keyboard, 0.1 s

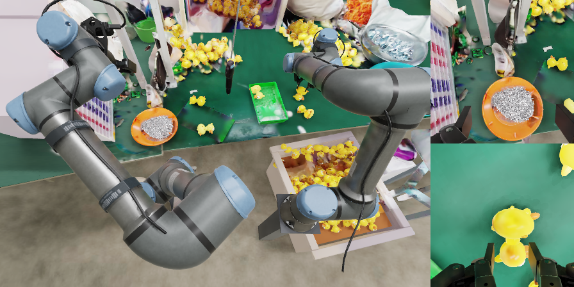R 449 933 808, 0 100 0, 87 0 -50, 39. L -326 582 568, 0 88 48, 100 0 1, 88. Camera 1001, 0 89 46, 100 0 0

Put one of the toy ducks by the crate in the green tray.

R> f3 s1 z21
